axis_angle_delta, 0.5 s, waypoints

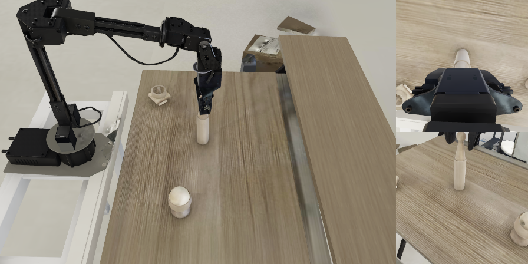R 305 53 135, 0 1 -100, 17 -98 -1, 43. Camera 319 -478 645, -3 65 -76, 100 4 0

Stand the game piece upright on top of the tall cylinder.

position: 0.3 -0.2 2.7; rotation: -0.22 -0.98 0.04 1.0; gripper: 4.4
